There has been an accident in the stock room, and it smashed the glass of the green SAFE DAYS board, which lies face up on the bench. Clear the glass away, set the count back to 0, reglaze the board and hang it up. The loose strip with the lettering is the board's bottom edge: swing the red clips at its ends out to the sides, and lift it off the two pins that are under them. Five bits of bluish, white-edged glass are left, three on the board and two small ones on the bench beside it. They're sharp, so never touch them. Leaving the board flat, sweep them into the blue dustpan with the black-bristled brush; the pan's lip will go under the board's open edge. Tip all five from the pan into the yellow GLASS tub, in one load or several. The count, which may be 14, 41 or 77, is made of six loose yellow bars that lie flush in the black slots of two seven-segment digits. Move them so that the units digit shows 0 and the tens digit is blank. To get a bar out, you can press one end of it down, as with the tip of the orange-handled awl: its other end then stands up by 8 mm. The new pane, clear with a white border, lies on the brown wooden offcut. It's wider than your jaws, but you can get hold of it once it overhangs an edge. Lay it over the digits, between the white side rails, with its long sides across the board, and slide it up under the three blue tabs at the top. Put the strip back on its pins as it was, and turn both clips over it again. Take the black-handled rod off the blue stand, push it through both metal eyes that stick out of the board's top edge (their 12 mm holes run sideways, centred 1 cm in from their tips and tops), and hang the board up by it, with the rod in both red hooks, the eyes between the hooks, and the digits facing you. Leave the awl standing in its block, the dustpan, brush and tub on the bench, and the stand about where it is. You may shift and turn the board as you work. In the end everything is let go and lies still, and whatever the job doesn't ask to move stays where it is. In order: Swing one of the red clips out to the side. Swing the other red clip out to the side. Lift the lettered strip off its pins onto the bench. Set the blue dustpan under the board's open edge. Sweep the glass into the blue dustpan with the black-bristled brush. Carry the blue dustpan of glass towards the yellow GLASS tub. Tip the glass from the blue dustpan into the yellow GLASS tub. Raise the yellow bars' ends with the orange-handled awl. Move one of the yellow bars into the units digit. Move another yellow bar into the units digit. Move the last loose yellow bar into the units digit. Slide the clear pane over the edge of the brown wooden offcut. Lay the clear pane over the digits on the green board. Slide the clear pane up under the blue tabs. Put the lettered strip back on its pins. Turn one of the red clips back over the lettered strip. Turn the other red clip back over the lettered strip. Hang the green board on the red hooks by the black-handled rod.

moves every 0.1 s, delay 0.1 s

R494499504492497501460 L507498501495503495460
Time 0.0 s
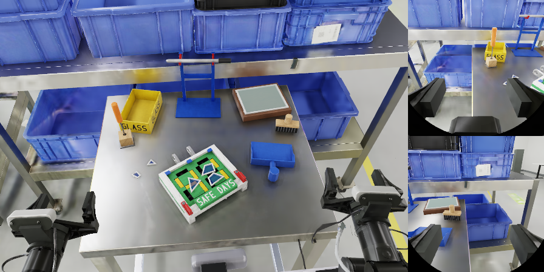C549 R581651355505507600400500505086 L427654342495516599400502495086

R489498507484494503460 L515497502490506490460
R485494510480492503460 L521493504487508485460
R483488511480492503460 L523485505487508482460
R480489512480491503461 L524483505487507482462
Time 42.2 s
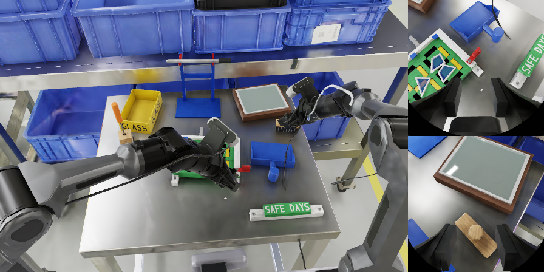C549 R560675420461576552421501439049 L515662364545580540435499576040

L541474506506502496500
L540471507507502495500
L541469507507502495500
L527471507507502496500
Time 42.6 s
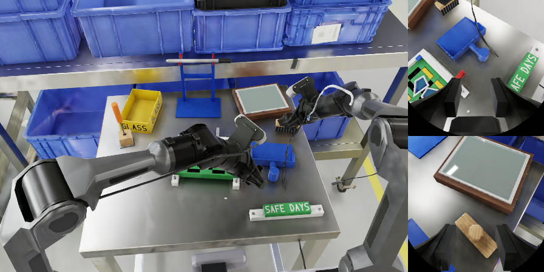C549 R560675420461576552421501439049 L530661365547579539437499577040

L525472508507502496500
L524473510507501495500
L524471511508501495500
L518475513507500494500
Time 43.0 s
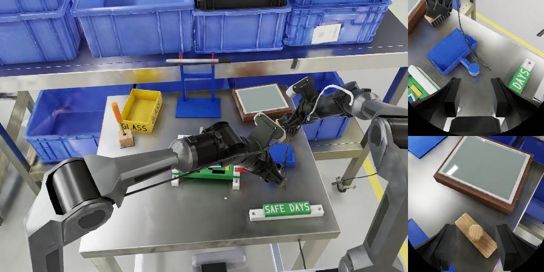C549 R560675420461576552421501439049 L540661367548578539438499578040

L512476515506500494500
L508477516506499494500
L505472514506499493500
L504471513506499493500
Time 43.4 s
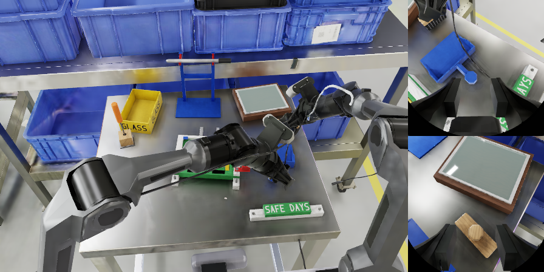C549 R560675420461576552421501439049 L544665369547579539438498578040

L504470512506500493500
L504470511505499493500
L504471511505499494500
L504471511505500494500
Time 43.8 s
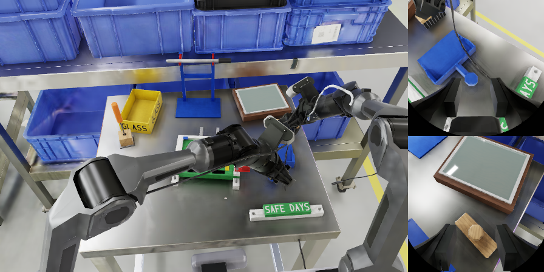C549 R560675420461576552421501439049 L545668370547579538437499578040

L503471510505499494500
L501469509505500494500
L500466509506500494500
L500464509506500494500
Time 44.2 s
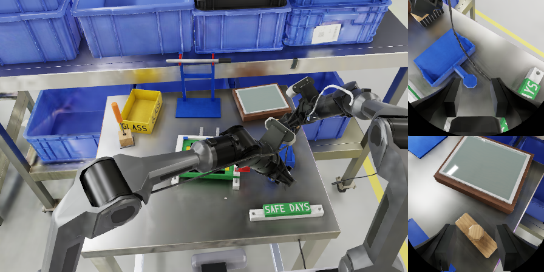C549 R560675420461576552421501439049 L546670371547580537437501578040

L500463508506500494500
L499464508506500494500
L499465508506500494500
L499468507506500495500
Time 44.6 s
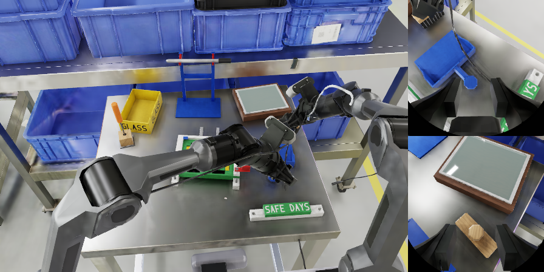C549 R560675420461576552421501439049 L546668371548579538437501578040

L500475505505500496500
L500485503503500497500
L500495502
hold
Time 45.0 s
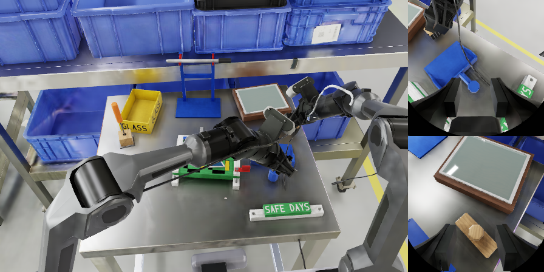C549 R560675420461576552421501439049 L546661373551576541437501578040

hold
hold
L500502500
L499502499
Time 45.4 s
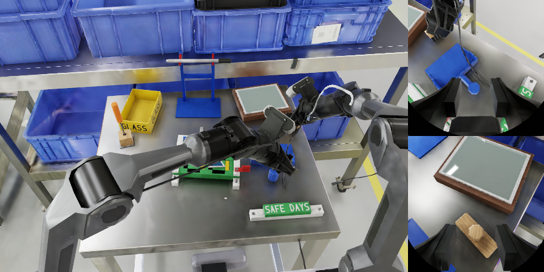C549 R560675420461576552421501439049 L546661373552575541437500578040

L499502499
L499502499
hold
hold
hold
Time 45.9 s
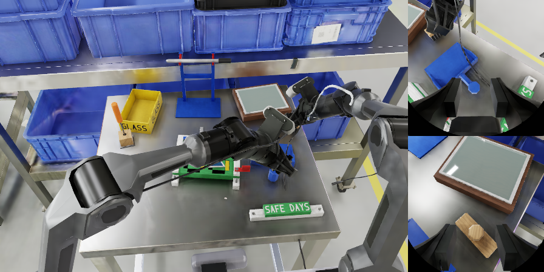C549 R560675420461576552421501439049 L546661373551575541437500578040

hold
L500513500499500502500
L499525500498500504500
L499523500498500504500
L499526500498500504500
L500526501498500504500
L500527502498500503500
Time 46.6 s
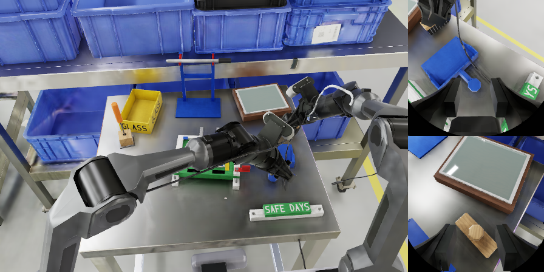C549 R560675420461576552421501439049 L545667373549577540437500578040

L500527502498500503500
L499521502498500503500
L499518501498500503500
L500516501498500503500
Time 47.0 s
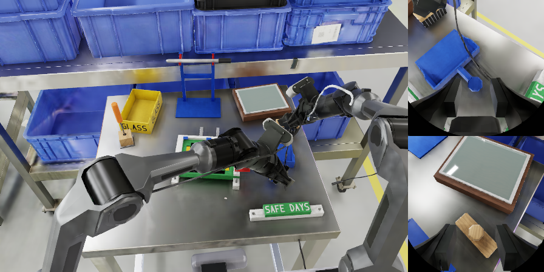C549 R560675420461576552421501439049 L545673373547579539437500577040

L500516501
L501514501
L502511502
L503511503
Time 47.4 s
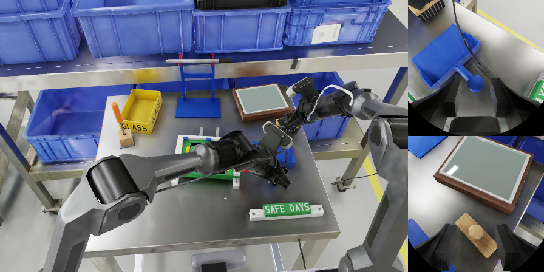C549 R560675420461576552421501439049 L545676373546580538437499577040

L503511503
L503508502
L503504502
L502501501
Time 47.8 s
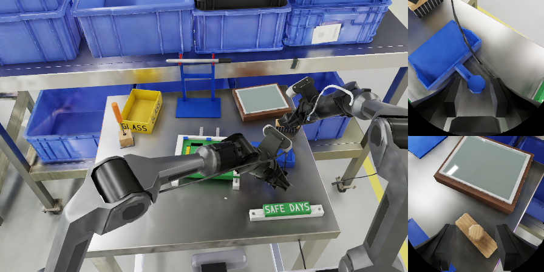C549 R560675420461576552421501439049 L545679374545581538437499577040

L502500501
L502500501
hold
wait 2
L499502500
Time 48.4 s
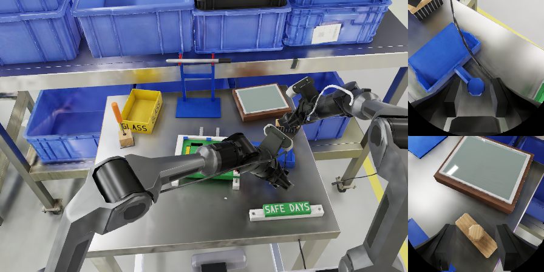C549 R560675420461576552421501439049 L546679374546580538437499578040

hold
hold
hold
hold
R500500500500500500460 L500501499500500500460
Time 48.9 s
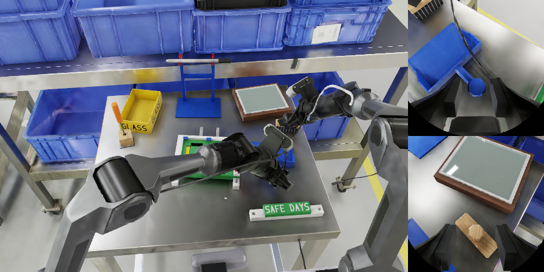C549 R560675420461576552421501439049 L546679375546580538437499578040

R500500500500500500460 L500501499500500500460
R500500500500500500465 L500501499500500500476
R500500500500500500483 L500501499500500500477
R500500500500500500483 L500501499500500500477
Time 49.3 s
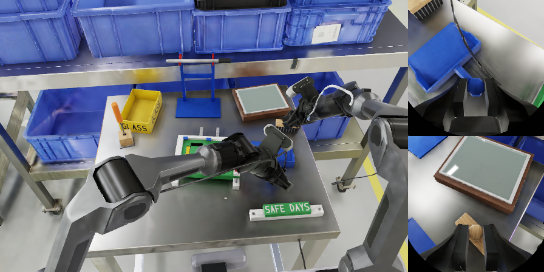C549 R560675420461576552421501439017 L546679375546580538437499578024

R500500500500500500483 L500500499500500500477
R500485500 L501484498500500499490
R501470500501500499490 L502468497500500498490
R500452502 L501452496
R500438503504501499490 L502437496501501497490
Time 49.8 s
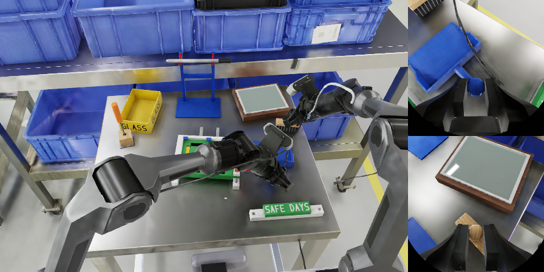C549 R560672419461577550421500439017 L545677374544582537436499577024

R487447498504501499490 L494444488502502497490
R474462491 L484460481502503498490
R477479492 L486477483501503499490
R474487493 L481494481500503500490
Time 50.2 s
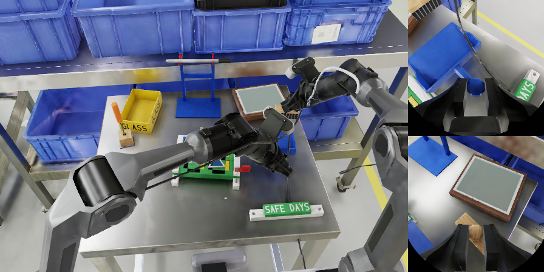C549 R555658417461577551421501439017 L543662371546580538437500578024

R471492494504501499490 L475503478500503500490
R467492495505501499490 L470505474500503500490
R476491499506501499490 L482500482501503499490
R476490499506502499490 L483499482501503498490
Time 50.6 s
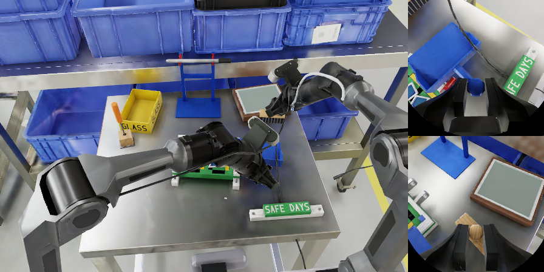C549 R544658412460578549422500437017 L533664364544582535438500579024

R473489499507502499490 L480501480501503498490
R467489497507501499490 L474505476501503499490
R474489500507501500490 L481504482
R473488500508501500490 L481504482500503500490
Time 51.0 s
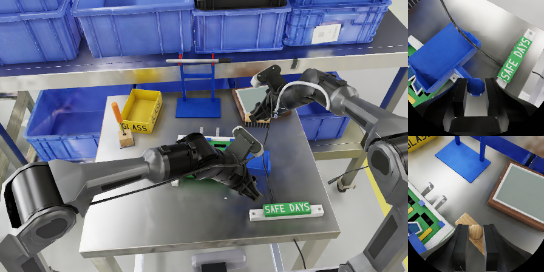C549 R533658408460578548423501436017 L524665357545582534440500580024

R470486500509501500490 L479505481500503500490
R465485499509501500490 L474508477500503500490
R471485501509500501490 L480508481
R471486502509500501490 L480508481499503501490
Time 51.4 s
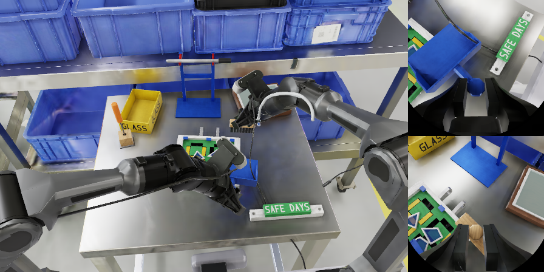C549 R522658403460578548424501435017 L515665350545582534441499581024

R467486503509499502490 L477510479499503501490
R462487502509499502490 L472511476499503502490
R468487505509499502490 L479512481499502502490
R479494508509500501490 L479513481498503502490
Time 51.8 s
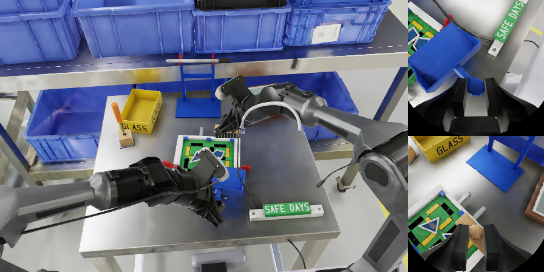C549 R512659398459578547425501434017 L506665343546583533443499582024

R488500509508500501490 L476515478498503502490
R492504509507500501490 L474516477498503503490
R495511505504500502490 L483524483499499503490
R497516503502501502490 L491532488500495503490
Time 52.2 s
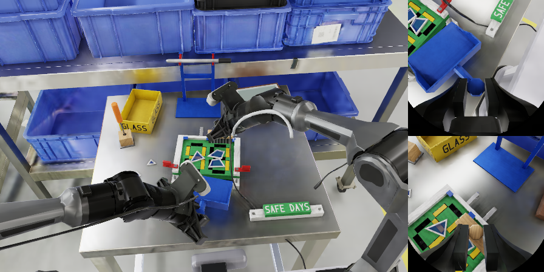C549 R509662397460579547425501434017 L498667335546583531444500583024

R497509505503500502490 L502534495501491501490
R496499509506500502490 L509530501502489498490
R495491512508499502490 L510526506502492498490
R496491512508499501490 L508524507501497499490
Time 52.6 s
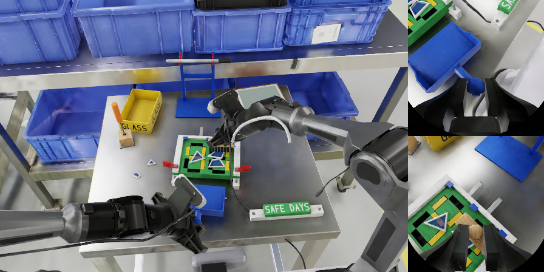C549 R509667395460580544424498436017 L497673334545581538435500576024

R497491512507499501490 L504520504
R497491512507499501490 L501517502500502503490
R497492510507499501490 L498516501499501505490
R497493508505499500490 L497516501499501505490
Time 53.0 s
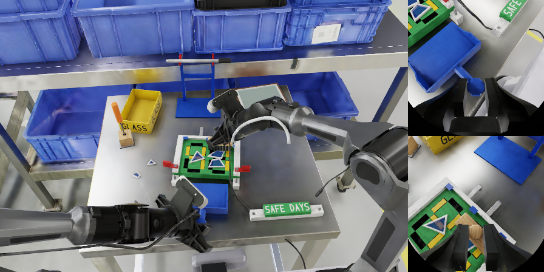C549 R508667396459579546424499435017 L499675336548578541434502575024

R498495505503499500490 L497516501500501506490
R500498502 L498516500499501506490
R500497502 L502511507499501503490
R499497502 L506504513500501499490
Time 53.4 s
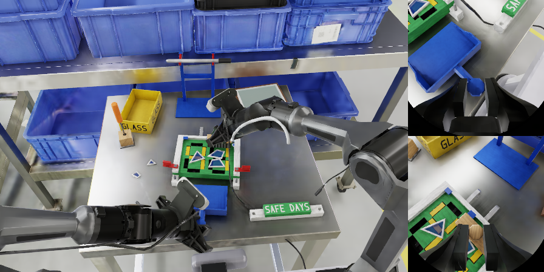C549 R508666397459578548425501434017 L499678336545580540434500575024

R499498501 L508499512
L507497513
L505496513501500499490
L504497513
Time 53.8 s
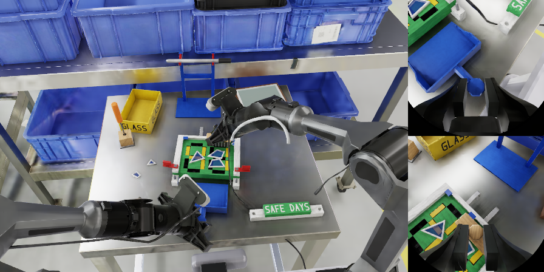C549 R508666397459577548425501434017 L499679339546580539435500576024

L504497510
L504497509
L504497509500499499490
L504498510
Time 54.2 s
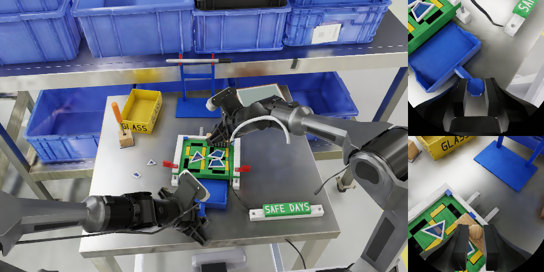C549 R508666398459577548425501434017 L499680342545580540435499576024

L503499510499499500490
L502499509
L502499505
L502500503
